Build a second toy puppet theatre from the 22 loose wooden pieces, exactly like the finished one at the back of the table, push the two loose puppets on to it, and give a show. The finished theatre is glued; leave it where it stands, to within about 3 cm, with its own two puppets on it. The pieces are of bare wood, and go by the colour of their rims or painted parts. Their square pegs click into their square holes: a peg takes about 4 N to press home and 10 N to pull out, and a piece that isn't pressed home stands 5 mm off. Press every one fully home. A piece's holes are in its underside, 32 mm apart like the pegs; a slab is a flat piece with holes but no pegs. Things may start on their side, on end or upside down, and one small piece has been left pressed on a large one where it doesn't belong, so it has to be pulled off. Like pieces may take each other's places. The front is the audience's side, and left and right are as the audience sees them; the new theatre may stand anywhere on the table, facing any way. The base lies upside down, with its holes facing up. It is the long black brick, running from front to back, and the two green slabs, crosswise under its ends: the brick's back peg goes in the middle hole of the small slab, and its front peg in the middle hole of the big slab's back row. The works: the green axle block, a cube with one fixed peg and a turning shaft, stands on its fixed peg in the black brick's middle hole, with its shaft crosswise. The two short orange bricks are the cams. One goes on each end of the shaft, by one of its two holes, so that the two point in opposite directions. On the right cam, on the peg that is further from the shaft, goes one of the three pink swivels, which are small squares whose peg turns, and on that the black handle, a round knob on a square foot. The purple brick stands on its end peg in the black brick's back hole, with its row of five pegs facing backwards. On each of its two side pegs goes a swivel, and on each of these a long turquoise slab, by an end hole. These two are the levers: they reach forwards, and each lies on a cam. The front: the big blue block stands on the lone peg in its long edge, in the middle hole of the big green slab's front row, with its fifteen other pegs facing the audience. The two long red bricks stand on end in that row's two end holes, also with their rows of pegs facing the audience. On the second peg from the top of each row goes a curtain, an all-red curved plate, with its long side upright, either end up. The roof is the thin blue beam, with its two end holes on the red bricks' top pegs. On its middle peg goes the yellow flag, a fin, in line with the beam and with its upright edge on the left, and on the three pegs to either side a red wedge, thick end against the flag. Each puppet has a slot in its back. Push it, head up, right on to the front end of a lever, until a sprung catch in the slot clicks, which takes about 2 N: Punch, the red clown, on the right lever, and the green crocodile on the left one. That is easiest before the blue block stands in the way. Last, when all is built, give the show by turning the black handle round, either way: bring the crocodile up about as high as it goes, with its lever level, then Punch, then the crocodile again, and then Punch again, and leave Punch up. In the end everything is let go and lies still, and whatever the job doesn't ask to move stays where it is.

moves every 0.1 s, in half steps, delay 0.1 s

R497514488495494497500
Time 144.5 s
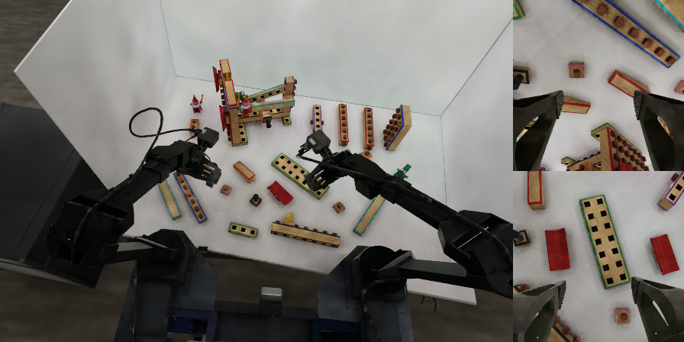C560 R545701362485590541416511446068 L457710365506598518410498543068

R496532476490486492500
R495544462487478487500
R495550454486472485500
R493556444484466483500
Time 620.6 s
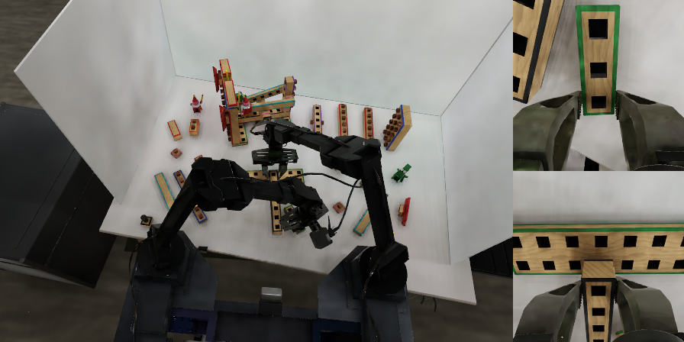C560 R514737378501597475400500495031 L536740334497600499590503543031

L497506507
L497504505
L496502507
L497498507
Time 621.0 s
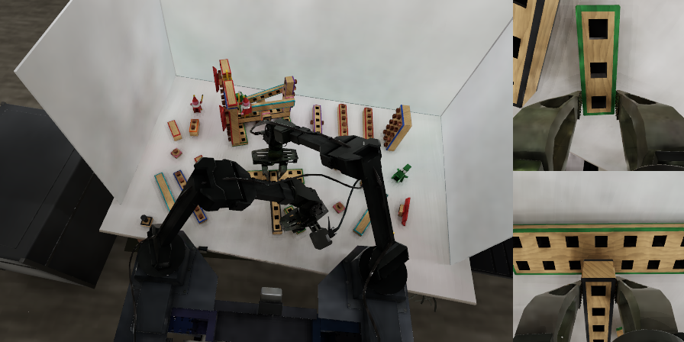C560 R514737378501597475400500495031 L536741334497600499590503543031

L496498507
L498496509
L496496507
L497496507
L497496507
L497494507
L497496507
L499494506
L497496507
L496496507
L496496507
L495496505
L496496507
L497494507
L496496507
L499494504
L497496507
L499494504
L497494507
L497494507
L496496507
L497494507
L497496507
L496500509
L496504507
L494506510500500500490
L492508510
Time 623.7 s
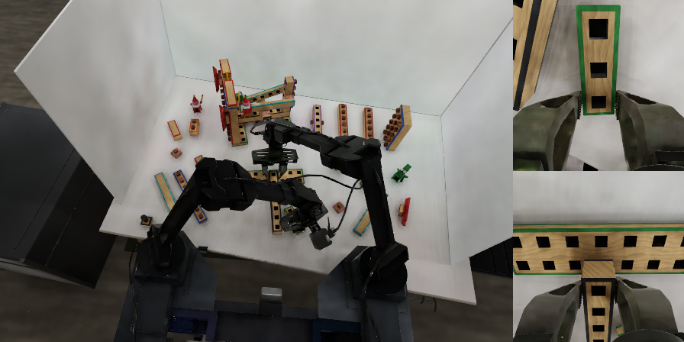C560 R514737378501597475400500495031 L536743334497600499590503543031

L494504510
L496506509
L494506510500500498490
L494506510
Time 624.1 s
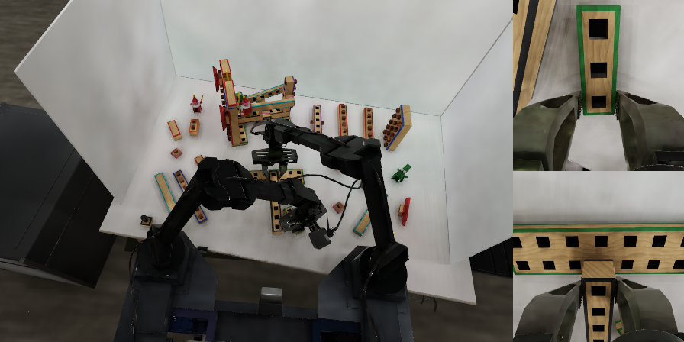C560 R514737378501597475400500495031 L536744335497600499590503544031

L492508510
L490508509
L491508504
R500496502 L491508504
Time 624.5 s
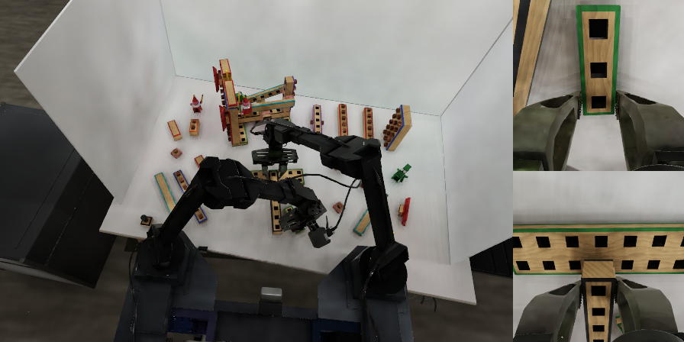C560 R514737378501597475400500495031 L536746336498600499590502544031

L489510505
L491508504
L491504504
L491504504
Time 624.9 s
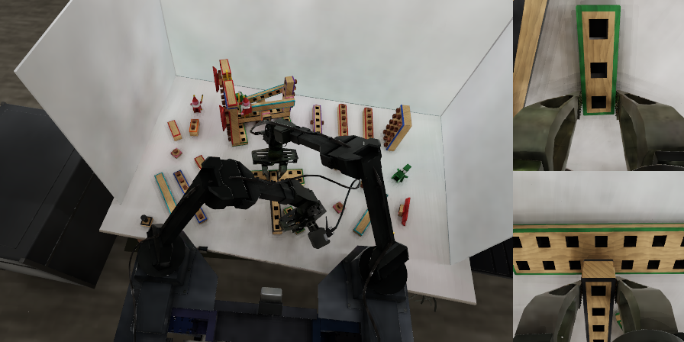C560 R515737378501597475400500495031 L536747336498600499590502544031

L488506503
L493502504
L489504505
L490504500
L490504502
L491504504
L493502504
L493502504
L490504502
L490504502
L491504504
L493502504
L491504504
L489504505
R499498502 L488504503
L491504504
L491504504
L490504502
L488504503
L491504504
L490504502
L489504505
L488504503
L492502502500500500517
L488504503500500500517
L493502504500500500514
L493498504
L489500505
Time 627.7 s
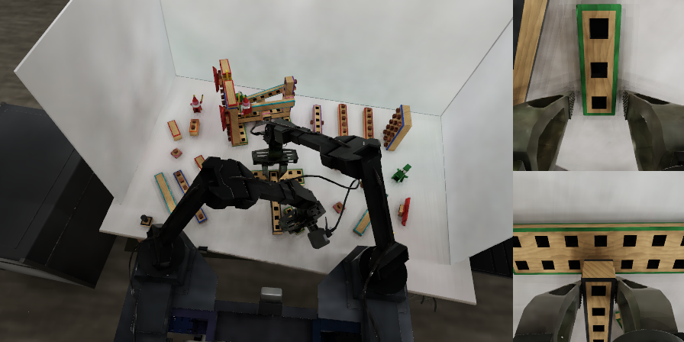C560 R515737378501597475400500495031 L536747336499600498590502544047

L493498504
L493496506
L491498504
L493498504
L493472504
L495448505
L502412508501496496500
L510388508503490493500
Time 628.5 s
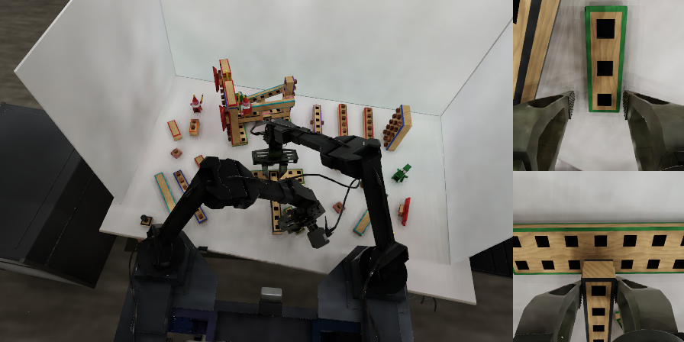C560 R515737378501597475400500495031 L535744335497600497590504544047

L509410510503476493500
R499498502 L506440509501464496500
L504464509501458496500
L506474509501456496500
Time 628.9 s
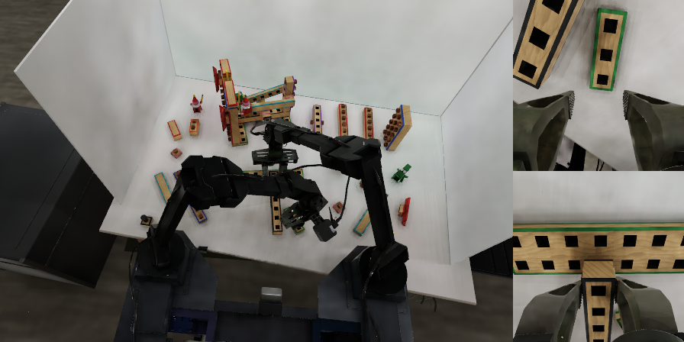C560 R515737378501597475400500495031 L535733335497600497582504558047

L506476509501456496500
L506478507501456496500
L506480507501456496500
L508480508503456495500
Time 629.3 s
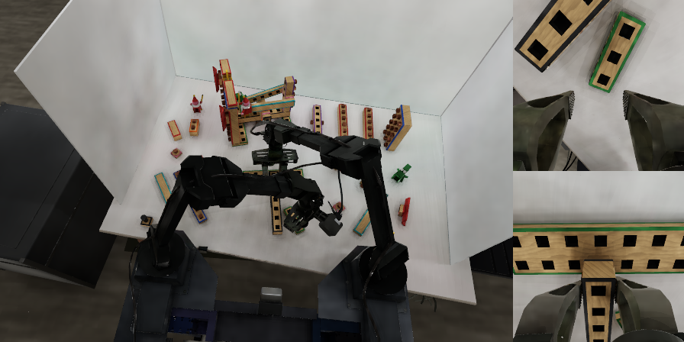C560 R515737378501597475400500495031 L535733335497600496563505578047

L506480507503456495500
L508482506501458496500
L506484507501458496500
L506482507503458495500
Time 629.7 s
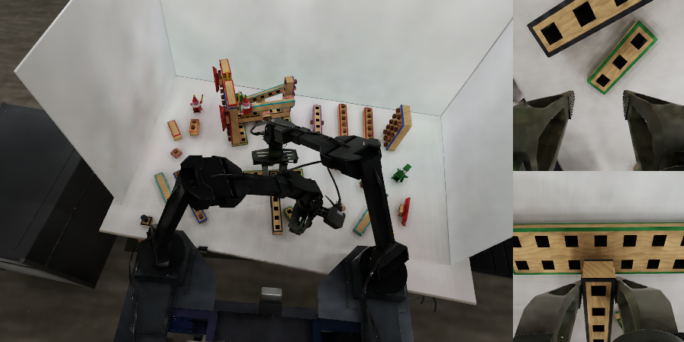C560 R515737378501597475400500495031 L535733335498600496538505592047

L506486507503456497500
L503486505501456498500
L503488505501458498500
L505488505501458498500
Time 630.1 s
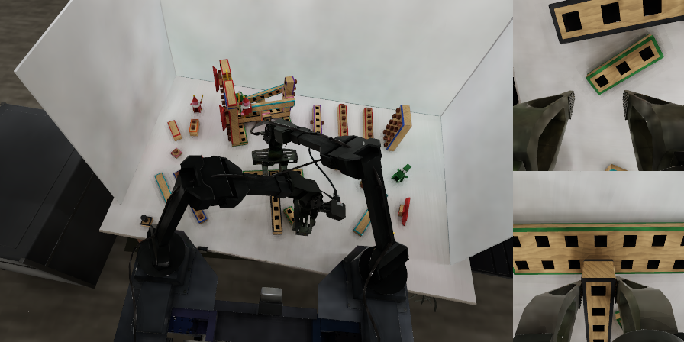C560 R515737378501597475400500495031 L535733336499600495511505599047

L503490505501458498500
L505488505501458498500
L503490505501458498500
L503492505501458498500
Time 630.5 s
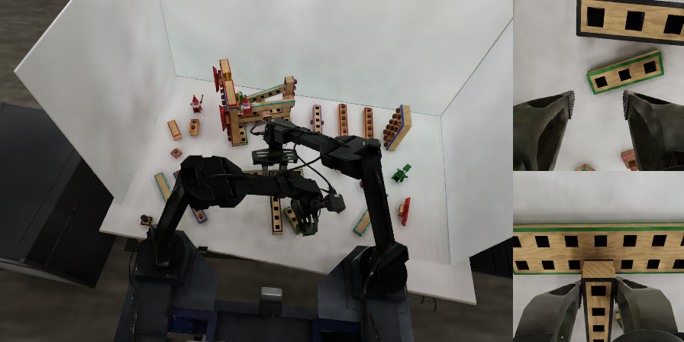C560 R515737378501597475400500495031 L535733336499600495483505598047

L503492505501456498500
L501494506501456498500
L503496503502458500500
L499496504502458500500
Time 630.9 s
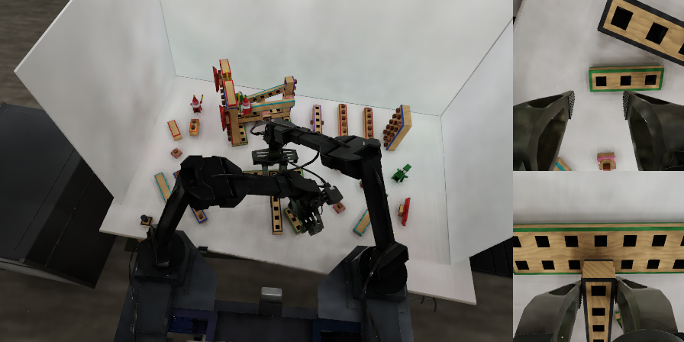C560 R515737378501597475400500495031 L535733336500600495456505590047

L497496505502458500500
L499498504502458500500
L497498505502458500500
L497500503502458500500
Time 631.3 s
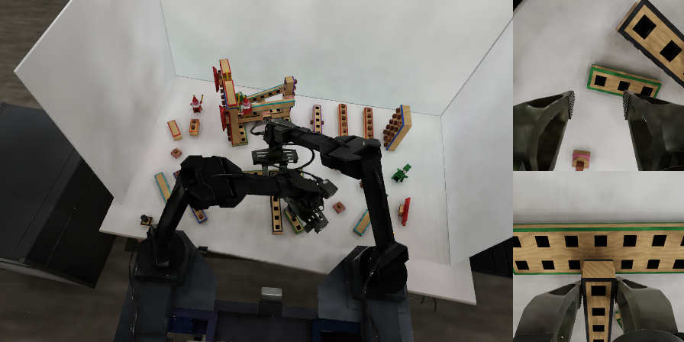C560 R515737378501597475400500495031 L535733336501600495433504574047

L494500501502458501500
L494500501500460502500
L494500501500458502500
L494500501500458502500
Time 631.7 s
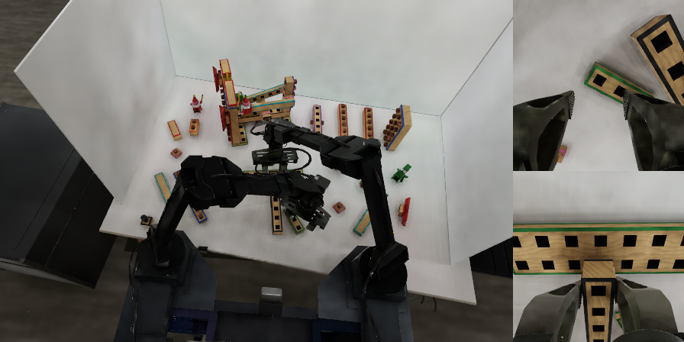C560 R515737378501597475400500495031 L535733336502600496415504553047

L494500499502460501500
L494500501502458501500
L492502502500458502500
L492502500500460502500
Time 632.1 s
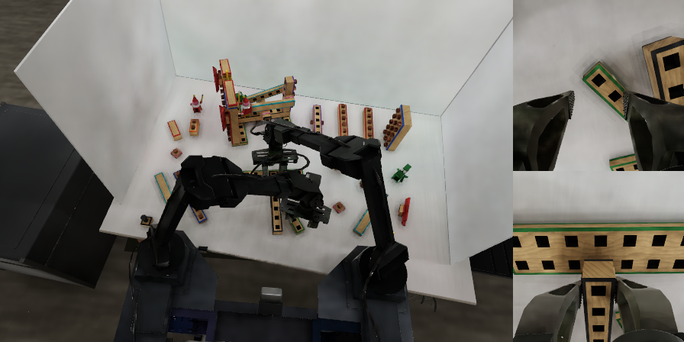C560 R515737378501597475400500495031 L534733336502600497404503527047

L492502500500460502500
L492502500502458501500
L492502500502458501500
L492502502502460501500
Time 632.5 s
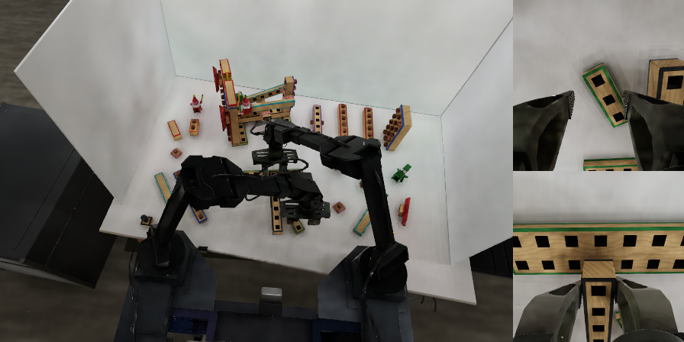C560 R515737378501597475400500495031 L534734336503600497400503499047

L493502497500460502500
L493502497500460502500
L493502496501460504500
L491506496503460503500
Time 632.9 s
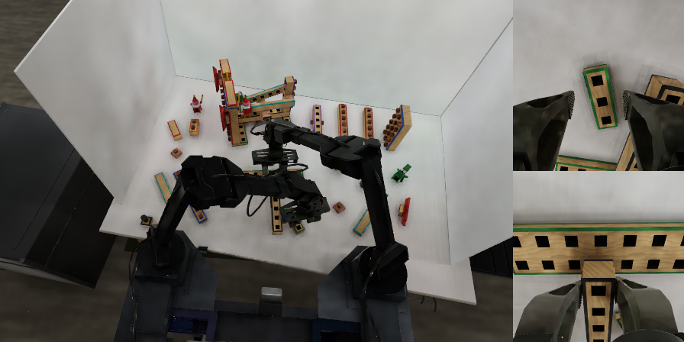C560 R515737378501597475400500495031 L534734336503600498404502471047

L491510498503476503500
L491512496502492501500
L489514498
L490510500
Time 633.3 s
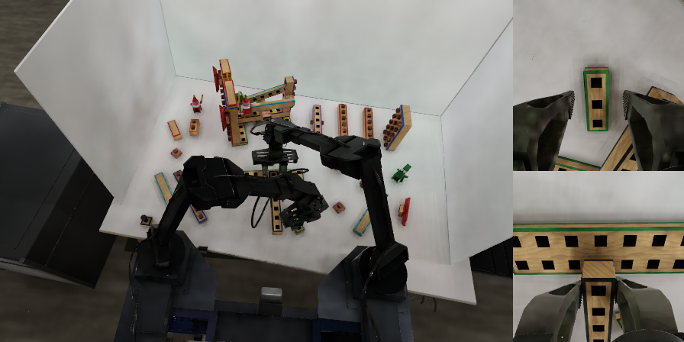C560 R515737378501597475400500495031 L534736335503600499410502457047

R503502503 L491510498
L489512498501500504500
L491512498
L491510498
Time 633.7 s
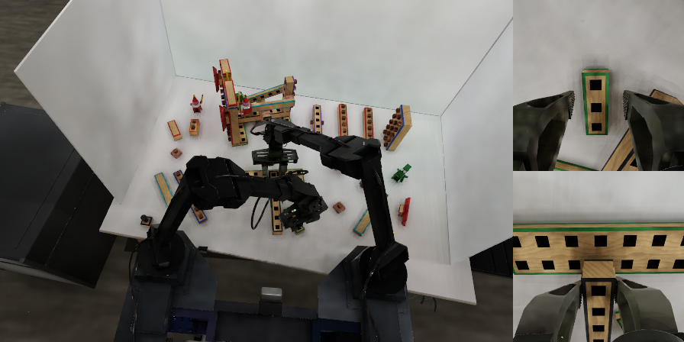C560 R515737378501597475400500495031 L534738335502600499410501457047

L493510497500500502500
L492510500
L491512498500498502500
L491510498
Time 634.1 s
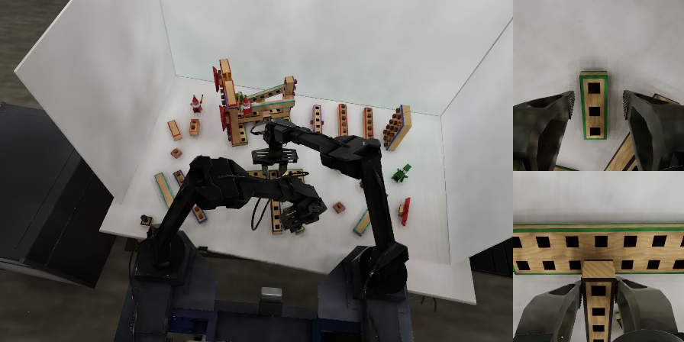C560 R514737378501597475400500495031 L533740335502600498410501456047

L494506501
L492502500
L490502500
L491500498
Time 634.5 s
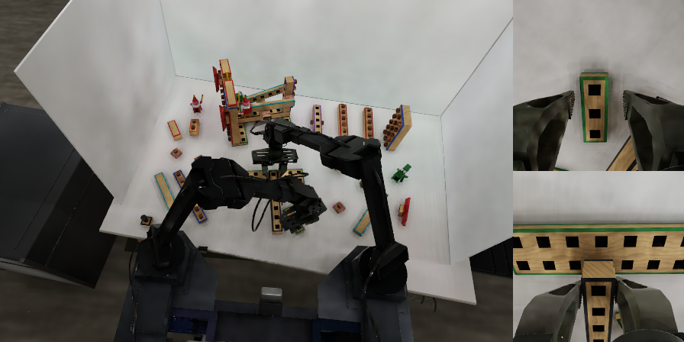C560 R514737378501597475400500495031 L533741335502600498410501456047

L489500498
L492498500
R499504496 L492500500
L494500499
L491500498
L490498500
R503504497 L494498499
L491500498
L492498500
L494498499
L492500500
L491500498
L492500500
L493498497
L494498499
L492498500
L492500500
L492500500
L491498498
L489498498
L494498499
L496504499502496501500
L500506500504490501500
L502508500505490503500
L502504500504494501500
L502502501
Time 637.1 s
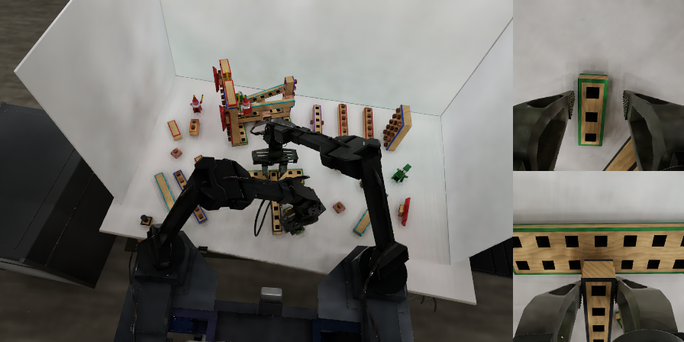C560 R514737378501597475400500495031 L533743335500600499413500450047

L504504499
L503506503
L500506502
L502504501
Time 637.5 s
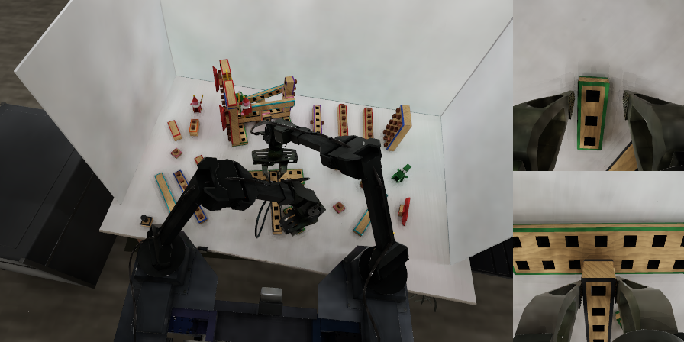C560 R514737378501597475400500495031 L533744335500600500414500449047

L500506502
L500502502
L500502500
L500504502
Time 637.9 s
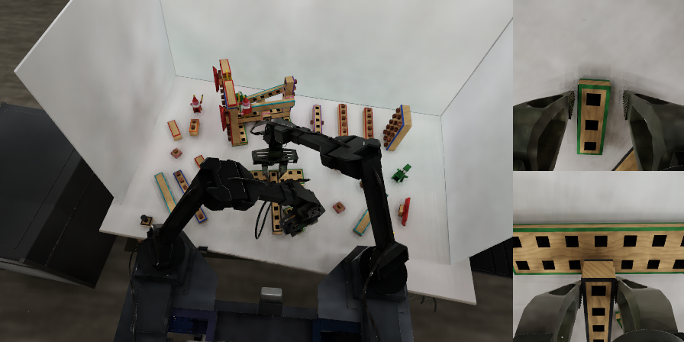C560 R514737378501597475400500495031 L534746335501600500414500449047

L500506502
hold
hold
L500496500
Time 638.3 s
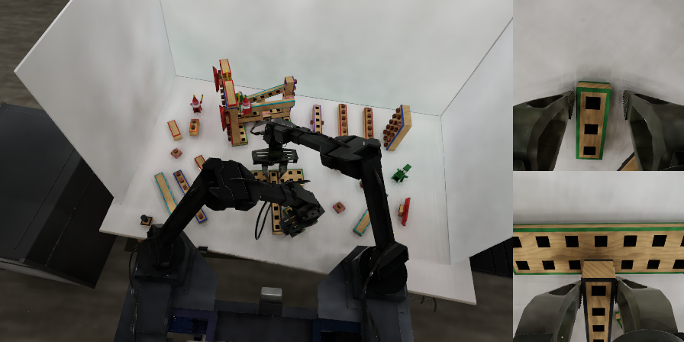C560 R514737378501597475400500495031 L533747335500600500414500449047

L500494500
L500496498
hold
L500494500
hold
L500496500
hold
L498494500
L500496502
L499496502
L500496500
L498496500
L500496500
hold
L500496500
L498496500
hold
L500496498
hold
L500496500
hold
L498496500
hold
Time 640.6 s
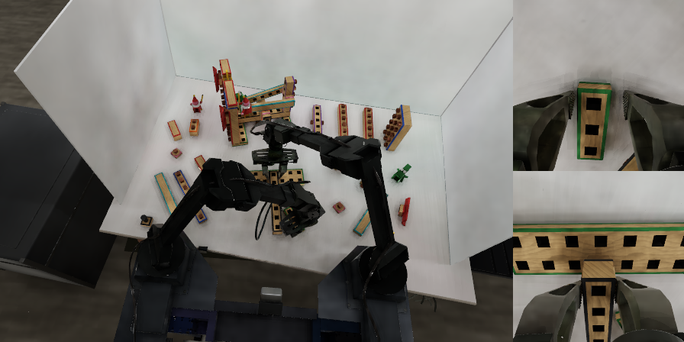C560 R515737378501597475400500495031 L534747335501600501414501449047

L499496502500500500460
L500496500500500500460
L498498500500500500468
L500496502500500500469
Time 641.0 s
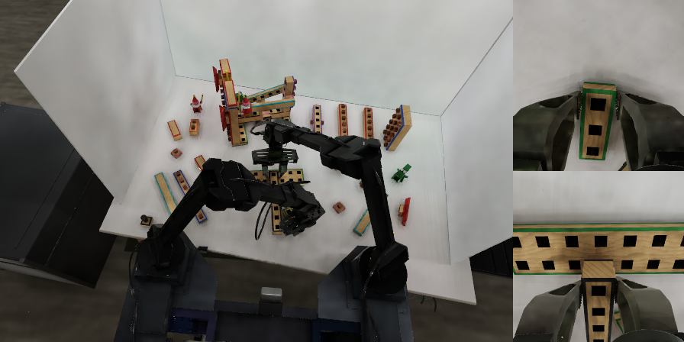C560 R515737378501597475400500495031 L534747335501600501414501450032

L498498500500500500469
L498498500500500500469
L500496502
hold
L498496500
hold
hold
hold
hold
L500496500
L500496502
hold
L500496502
L500496502
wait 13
L504480501
L506460501501500498490
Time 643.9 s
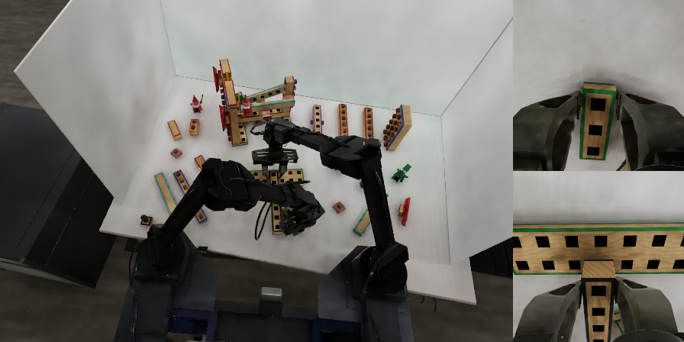C560 R515737378501597475400500495031 L534747335501600501414501449032

L508444498501504496490
L507442494
L498448484500510498490
L494454475497514497490
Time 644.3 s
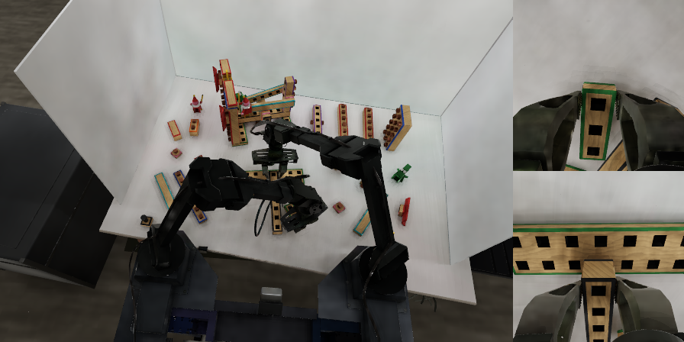C560 R515737378501597475400500495031 L534738335502600501413502451032

L495452468498518492490
L497452462498522490490
L497444453499526488490
L494438450499530486490
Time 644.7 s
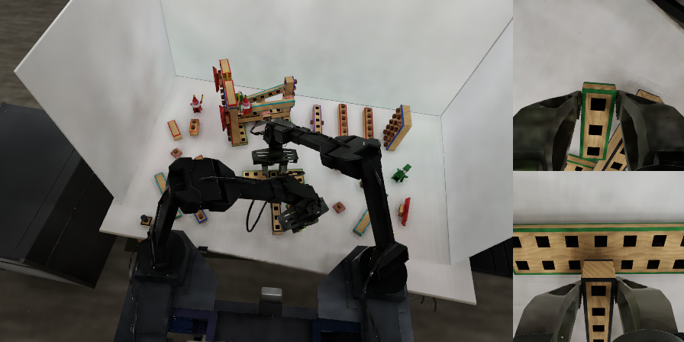C560 R515737378501597475400500495031 L533729330507600499408506461032

L488430439500536484490
L481428437500540484490
L475432438500542482490
L470438441500542484490
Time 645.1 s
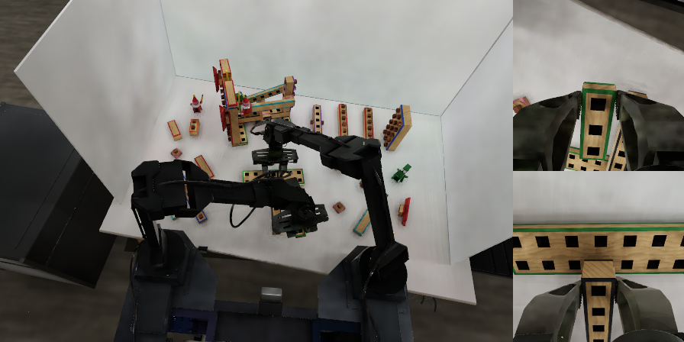C560 R515737378501597475400500495031 L530716321517599497403516482032

L464448451502542483490
L459458458505542485490
L465480481506532490490
L471500501507522494490
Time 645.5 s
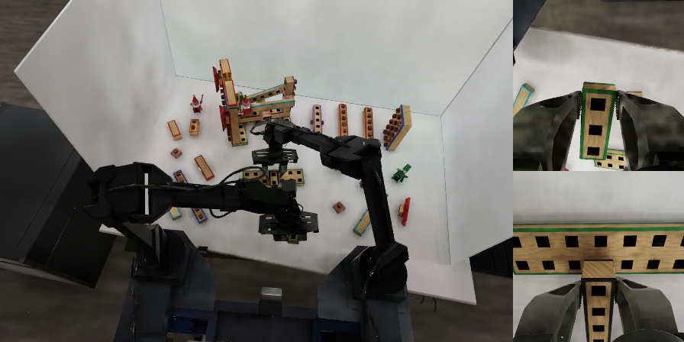C560 R515737378501597475400500495031 L524706314526596493404527508032

L474512512506518499490
L475512518506516499490
L478512520504514501490
L482514521504510501490
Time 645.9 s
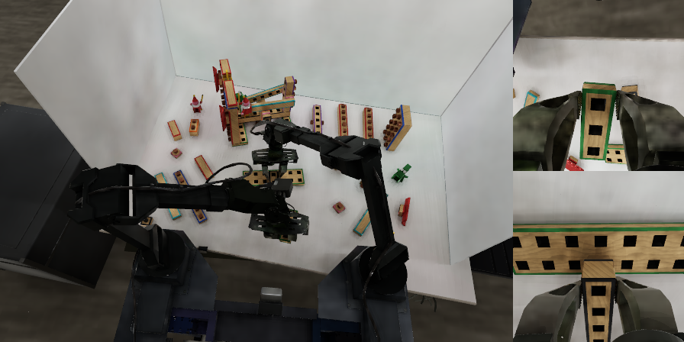C560 R515737378501597475400500495031 L519706316528596494406529521032

L485520522503506503490
L485524522503506505490
L483524524503506505490
L486524526503506505490
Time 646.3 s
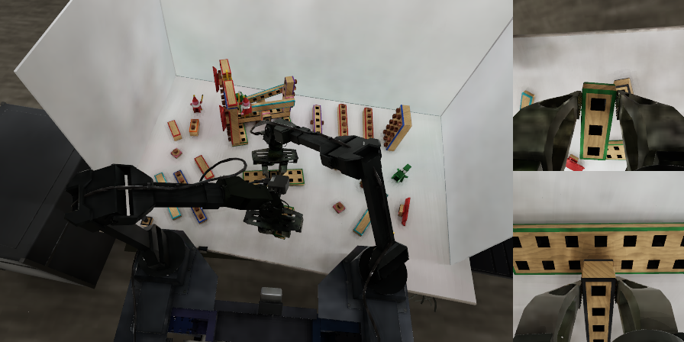C560 R515737378501597475400500495031 L515707319527596495407527526032

L484528526503506505490
L484530526504506507490
L483530524504506507490
L488524517503504505490
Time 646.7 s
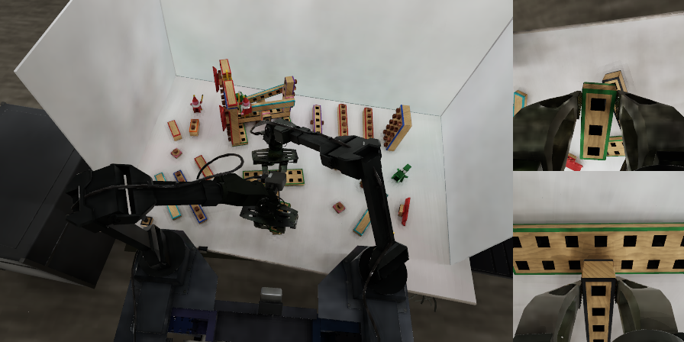C560 R515737378501597475400500495031 L513710324525597496408525531032

L488526517501504506490
L484528520502504508490
L483530523502504508490
L481530523502504508490
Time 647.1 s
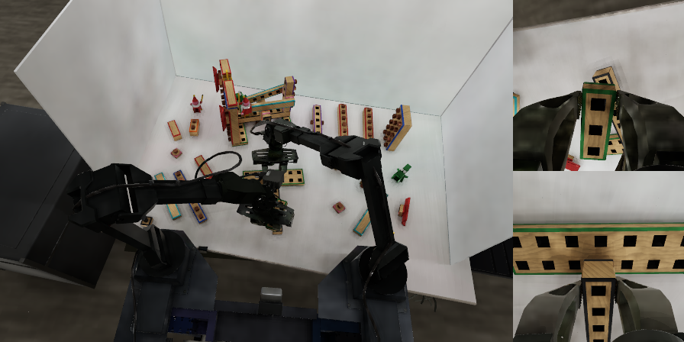C560 R515737378501597475400500495031 L510712327524597498409523534032

L479532525502504508490
L479532523502506508490
L479532523500506508490
L481530523500504508490
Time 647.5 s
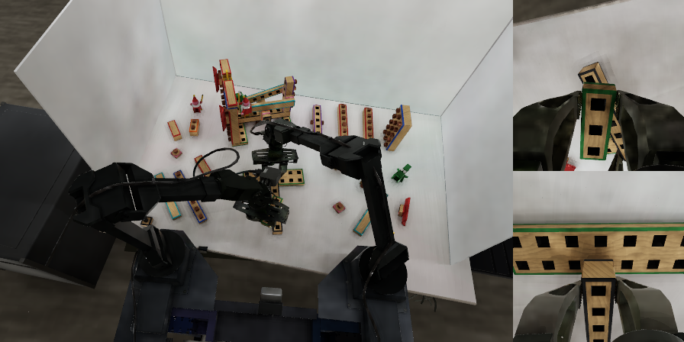C560 R515737378501597475400500495031 L507715331521598499409520537032

L478530521500502510490
L478530520500504508490
L476530520500504508490
L476530520500504508490
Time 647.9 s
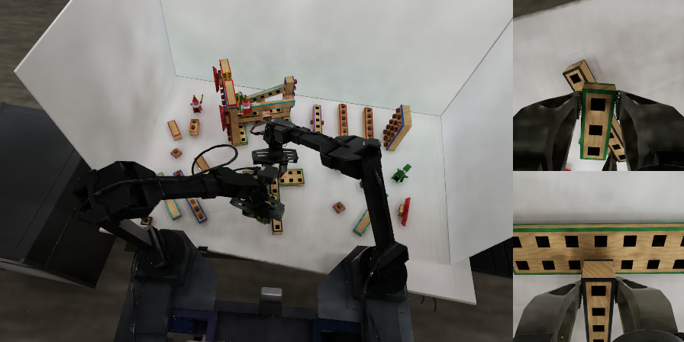C560 R515737378501597475400500495031 L503718334518598499410517540032

L476530520500504508490
L474530519500504508490
L474530520500504508490
L475528518500504508490
